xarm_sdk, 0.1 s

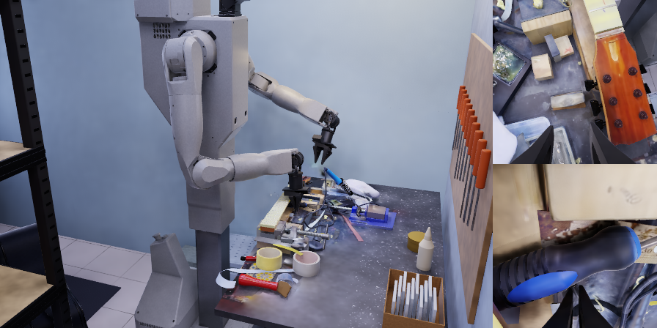R 373 36 56, 11 -17 -98, 99 4 11, 5. L 398 362 161, -14 -52 -85, -97 25 0, 30. Base. Camera 768 -1727 912, -31 89 -34, 94 33 0
right.set_servo_cartesian([372.8, 35.5, 56.4, 173.8, 10.2, 91.0])
right.set_gripper_position(46)
left.set_servo_cartesian([398.3, 362.3, 161.1, 179.8, -32.2, -104.6])
left.set_gripper_position(284)
base.move(0.0, 0.0, 0.0)

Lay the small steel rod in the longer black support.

right.set_servo_cartesian([394.6, 20.7, 56.4, 171.6, 11.1, 89.4])
right.set_gripper_position(0)
left.set_servo_cartesian([398.3, 362.3, 161.1, 179.8, -32.4, -104.5])
left.set_gripper_position(285)
